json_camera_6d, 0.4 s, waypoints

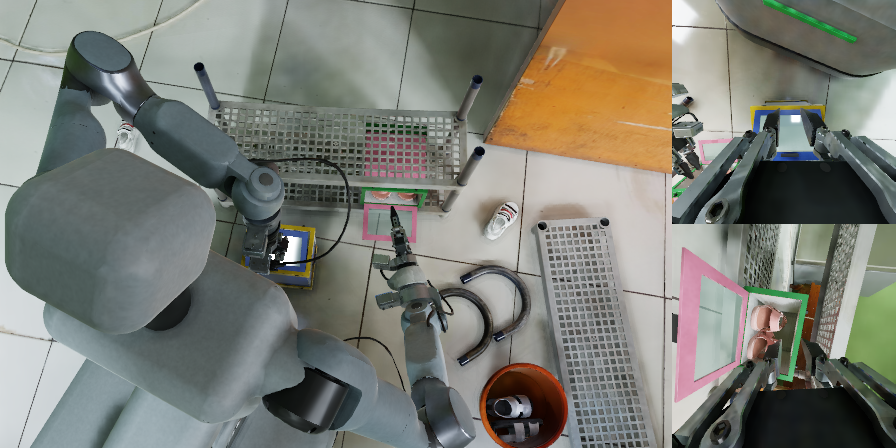R 148 -29 1436, -18 -90 40, -22 -36 -91, 29. L -150 93 1272, -3 51 86, -99 -11 4, 28. Camera 1521, 0 -29 -96
{"right": {"position": [0.148, -0.029, 1.436], "rotation": [-0.959, 0.247, 0.136, -0.221, -0.359, -0.907], "gripper": 0.029}, "left": {"position": [-0.150, 0.093, 1.272], "rotation": [-0.117, 0.853, -0.509, -0.993, -0.114, 0.037], "gripper": 0.028}}

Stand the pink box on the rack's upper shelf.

{"right": {"position": [0.164, -0.033, 1.429], "rotation": [-0.988, 0.150, -0.043, -0.003, -0.289, -0.957], "gripper": 0.028}, "left": {"position": [-0.150, 0.093, 1.272], "rotation": [-0.118, 0.853, -0.508, -0.993, -0.115, 0.038], "gripper": 0.028}}
